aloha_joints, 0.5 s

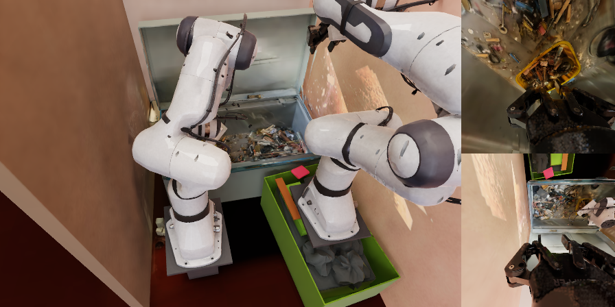R joints -3 -64 -1 -155 -1 110 -6, 308 -249 662, 34 -1 -94, 0 100 -1, 56. L joints -33 48 15 -137 -26 186 -52, 453 197 116, 11 21 -97, -80 59 4, 32. Camera -468 189 1138, 64 -12 -76, -19 -98 -1
[-0.573, 0.830, 0.261, -2.390, -0.452, 3.250, -0.910, 0.36, -0.054, -1.124, -0.023, -2.701, -0.010, 1.927, -0.098, 0.64]

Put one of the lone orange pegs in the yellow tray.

[-0.467, 0.837, 0.183, -2.300, -0.255, 3.244, -0.697, 0.37, -0.054, -1.124, -0.023, -2.701, -0.010, 1.927, -0.098, 0.64]
